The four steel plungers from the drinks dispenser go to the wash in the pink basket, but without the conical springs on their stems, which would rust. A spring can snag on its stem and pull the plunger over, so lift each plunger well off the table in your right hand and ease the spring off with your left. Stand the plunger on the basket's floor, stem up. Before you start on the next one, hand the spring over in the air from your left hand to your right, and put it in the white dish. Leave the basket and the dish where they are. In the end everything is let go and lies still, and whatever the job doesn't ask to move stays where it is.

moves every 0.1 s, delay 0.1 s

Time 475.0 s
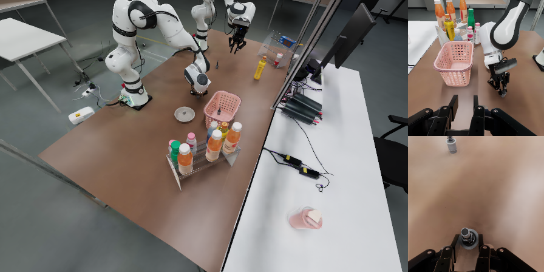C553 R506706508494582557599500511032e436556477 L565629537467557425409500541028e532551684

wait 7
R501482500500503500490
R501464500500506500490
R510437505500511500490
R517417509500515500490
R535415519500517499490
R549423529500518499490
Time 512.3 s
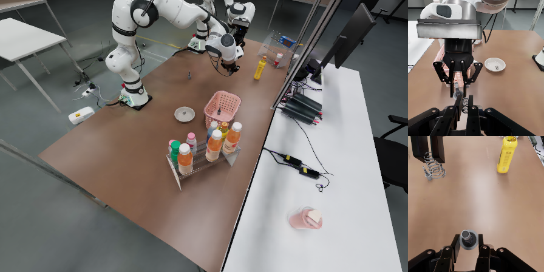C553 R565654511528581552588499453032e436556478 L564629537467557425409500541013e532551684

R479494408499512502490
R481496410499512502490
R482496411499513502490
R484500411499513501490
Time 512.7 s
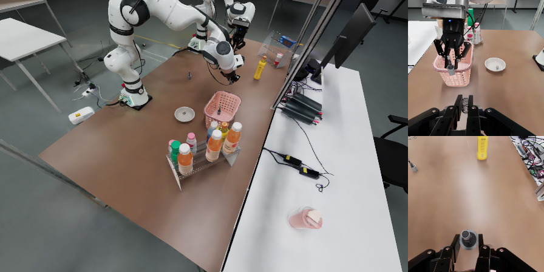C553 R563654485533581548582500443032e432554473 L565629537467558425409500541013e532551684

R485502412499513501490
R487519433500510501490
R490535454500506501490
R494552479500503501490
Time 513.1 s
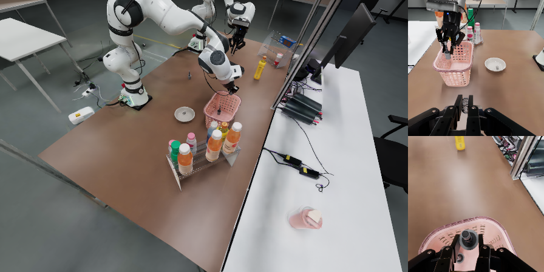C553 R560657457539581543574499433032e432555467 L565629537467558425409500541013e532551684

R497564494
R499568500
R498568501
R498565501
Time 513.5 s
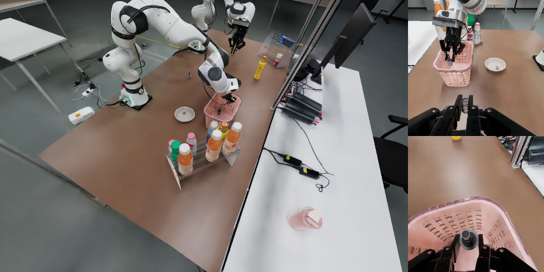C553 R560673455539581544574500433032e437560463 L565629537467558425409500541013e532551684

R497562500
R498556499
R500551498
R501538497
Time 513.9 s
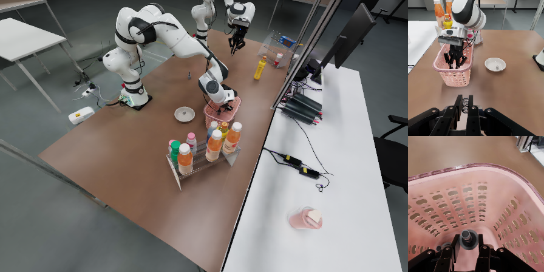C553 R559692456539582543574501433032e444568460 L565629537467558425409500541013e532551684

R503527497
R503517496
R502511496
R501509497
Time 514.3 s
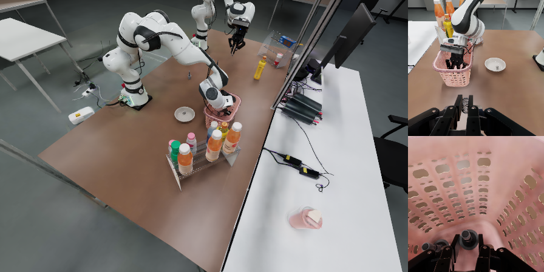C553 R560702456539582543574501433032e448573458 L565629537467558425409500541013e532551684

R500509497
R499507498
R499505498
R499503498
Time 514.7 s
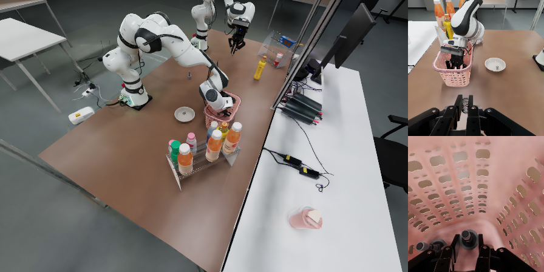C553 R560704456539581543574501433032e449575457 L565629537467558425409500541013e532551684

R500501498
R500501497
R499501498
R498501499
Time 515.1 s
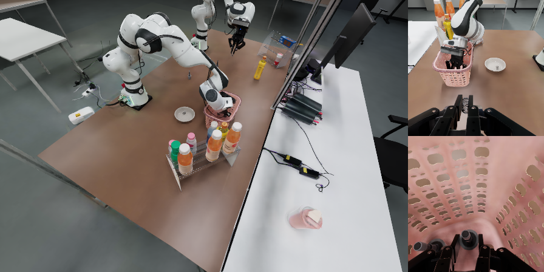C553 R560704456539582543574500432032e449575457 L565629537467558425409500541013e532551684

R498501500
R498501500
R498501501
R498500501
R498500501
R498500501
R498500500
R498500500
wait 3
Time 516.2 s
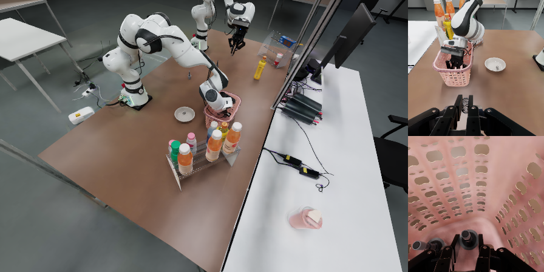C553 R560705456539582542573500432032e449575457 L565629537467558425409500541013e533551684

hold
R499499500500500500514
R499499500500500500510
R499499500500500500510
R499499500500500500505
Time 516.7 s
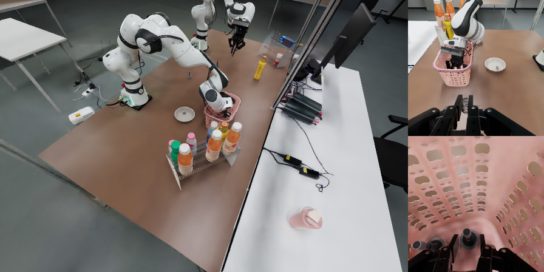C553 R560705456539582542573500432040e449575457 L565629537467558425409500541013e533551684

hold
hold
hold
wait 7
R498484498
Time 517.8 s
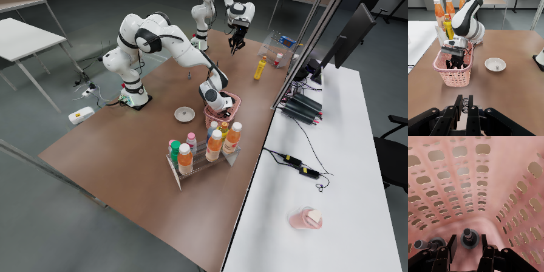C553 R559705456539582542573500432042e448574457 L565629537467557425409500541013e533551684

R496468495
R496442496
R494421498
R493409499
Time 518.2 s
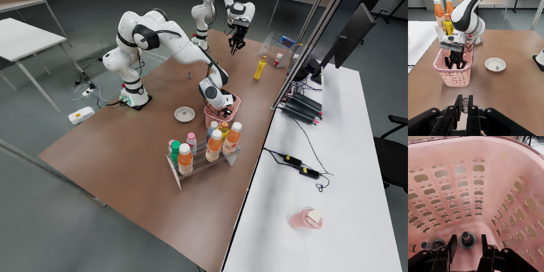C553 R561693454542581542573498432042e444569459 L565629537467557425409500541013e533551684

R491405500500500504500
R489410509500499504500
R490416518500498504500
R491439542502495502500
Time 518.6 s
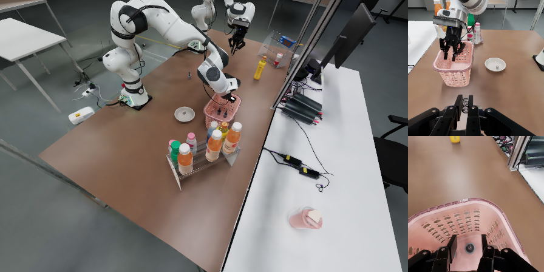C553 R560663456542579544574498433042e434557465 L565629537467557425409500541013e533551684

R493459563504491500500
R495477580506489499500
R497486589508489499500
R499487590508488497500
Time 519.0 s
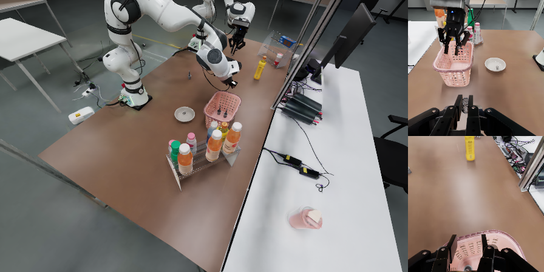C553 R559650477539576552580500441042e427552472 L565629537467557425409500541013e533551684

R500485588508487496500
R500482585508487496500
R500480583508488496500
R502480577508489496500
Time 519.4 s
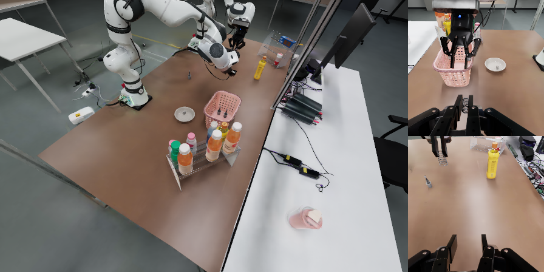C553 R558646505535569563588500452042e427551476 L565629537467557425409500541013e533551684

R505481571507490496500
R510483561505493497500
R517483554503496498500
R523485543
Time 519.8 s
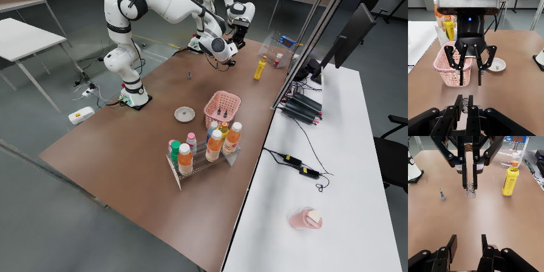C553 R557642525531565569592499460042e427550480 L565629537467557425409500541013e533551684

R526488535
R526492526
R525496520502502502500
R524499515502502502500
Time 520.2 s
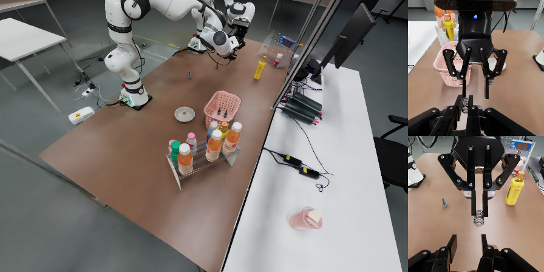C553 R560638535531564570592498461042e428551482 L565629537467557425409500541013e533551684

R523500514
R520501510
R518501507
R516502504
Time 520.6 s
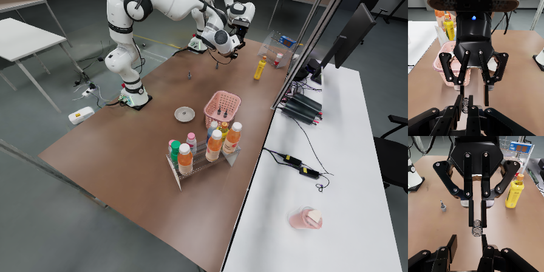C553 R562637537532564570592498460042e430552482 L565629537467557425409500541013e533551684

R514502504
R514502504
R514502503
R513502503
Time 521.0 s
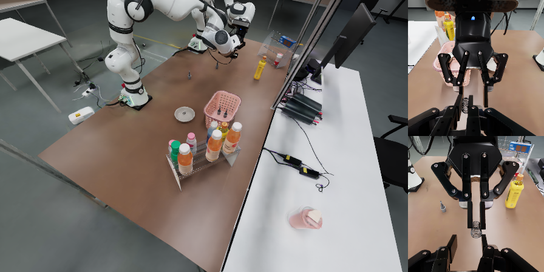C553 R563637538531564570592499460042e431552482 L565629537467557425409500541013e533551684

R511501501
R507500500
R503499498
R499499498
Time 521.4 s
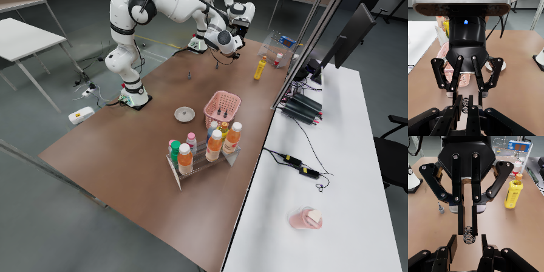C553 R566638539531564571591500459042e434554482 L565629537467557425409500541013e533551684

R497498498
R496499499
R496498500
R496498500
R496498499
R496498499
R496499499
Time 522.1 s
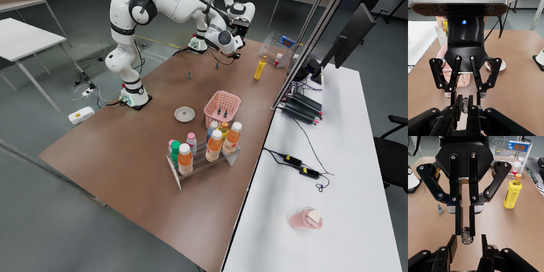C553 R567638539531564570591500459042e434554482 L565629537467557425409500541013e533551684

R496500499
R496501500
R496502500
R496502500
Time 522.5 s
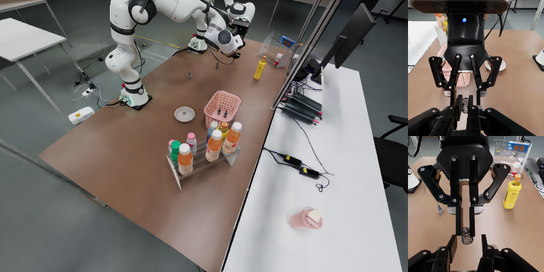C553 R566637538532564570591500459042e434554482 L565629537467557425409500541013e533551684

R497501500
hold
hold
hold
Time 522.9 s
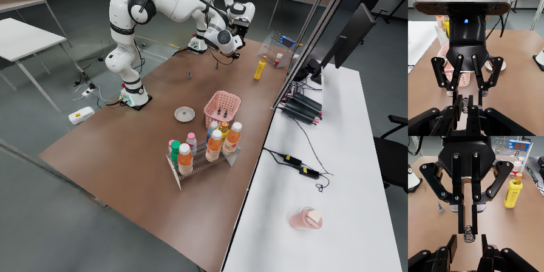C553 R565638538531564570591500459042e433554482 L565629537467557425409500541013e533551684

hold
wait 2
R501500500500500500460
R501500500500500500460
R501500500500500500460
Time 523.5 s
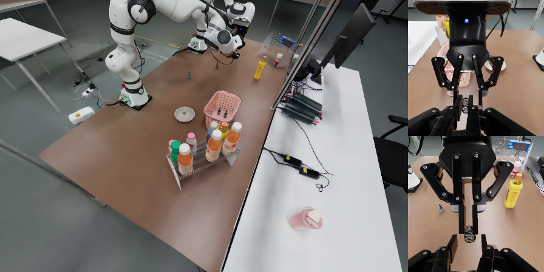C553 R565638538531564570591500459025e433554482 L565629537467557425409500541013e533551684

R501500500500500500475
R501500501500499500481
R501500501500499500481
R501500501500499500481
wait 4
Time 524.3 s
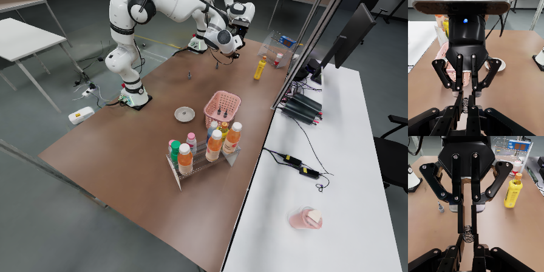C553 R565638538531564570591500459019e433554482 L564629537467557425409500541013e533551684

hold
hold
hold
hold
L501501500500500500515
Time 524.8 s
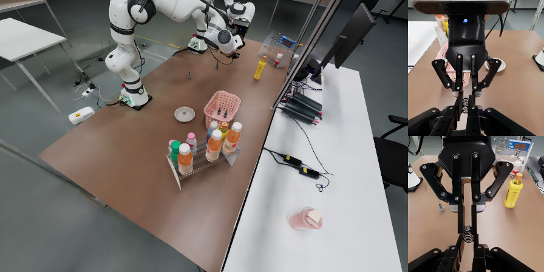C553 R565638538531564570592500460019e433554482 L564629537467557425409500541013e533551684

L501501500500500500515
L501501500500500500515
L501501500500500500509
R504500498
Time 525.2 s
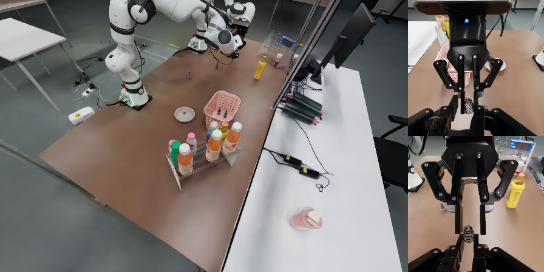C553 R565638539530564571592500461019e433554482 L565629537467557425409500541028e533551684

R504500498
R503500498
R503501498
R502501498
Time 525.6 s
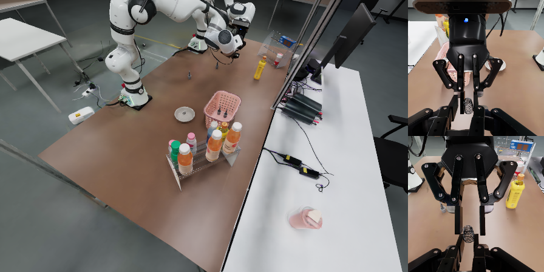C553 R565638539530564571592500461019e434554482 L565629537467557425409500541028e533551684

R502501498
hold
hold
hold
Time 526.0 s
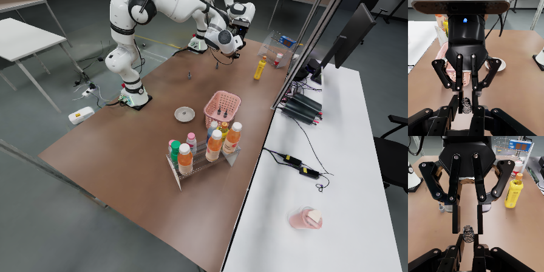C553 R566638538531564570592500460019e434554482 L565629537467557425409500541028e533551684

R494512489
R488524477
R470537457491500504490
R453545442483501508490
R438545434474501512490
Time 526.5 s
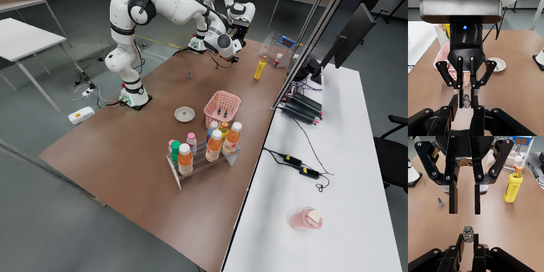C553 R563647529529569566592500461019e433553481 L565629537467557425409500541028e533551684

R427538432469501514490
R421531432467502515490
R418528433466502514490
R418529433466502514490
